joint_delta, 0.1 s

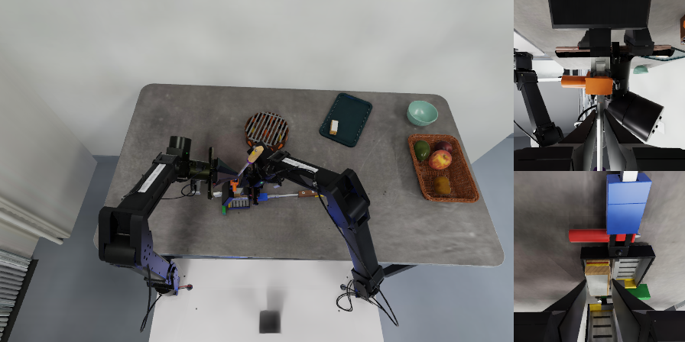R joints 41 124 94 -35 -26 135, 323 88 42, -2 52 -85, -100 -5 0, 26. L joints -7 88 60 -32 68 -118, 298 103 196, 7 -93 -36, 100 6 3, 6. Camera -126 47 979, 49 -1 -87, 1 -100 2

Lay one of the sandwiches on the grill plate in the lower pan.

R499501498499498501498 L500500500500500500494
